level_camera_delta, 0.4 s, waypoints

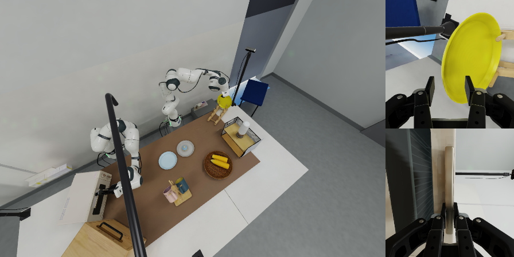R -761 1107 111, -96 7 -27, -6 -100 -2, 14. L 358 1013 1107, 33 84 43, -51 54 -67, 46. Camera 1283, -2 84 54, 100 2 0

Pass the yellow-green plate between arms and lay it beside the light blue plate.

R487506527502504498486 L515524515500500500499
